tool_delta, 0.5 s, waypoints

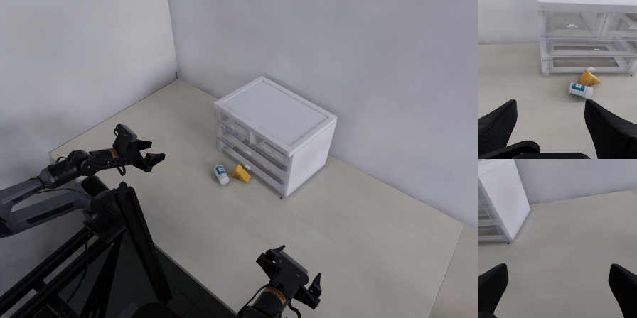R 148 777 387, 53 36 77, 77 18 -62, 98. L -264 747 749, 67 41 62, 68 0 -74, 67. Camera 951, 0 72 69, 100 0 0

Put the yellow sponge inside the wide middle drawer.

L537555623476463524499
